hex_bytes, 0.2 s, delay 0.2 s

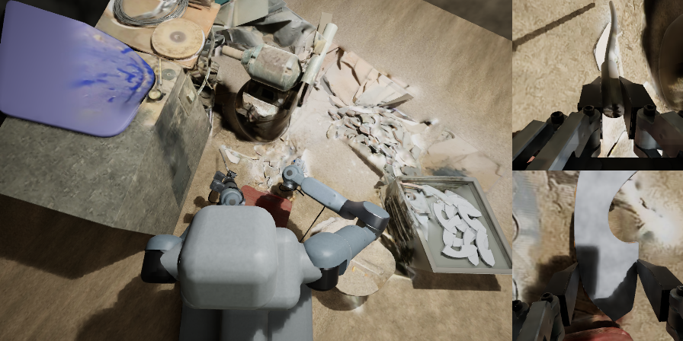R 204 1323 343, 18 97 15, 90 -10 -43, 50. L -152 1229 373, -12 76 64, 48 -51 71, 14. Camera 1421, -1 96 30, 100 1 0

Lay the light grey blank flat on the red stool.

6C67F17B88277FF769EF682B78F84D7E788D95DFFF
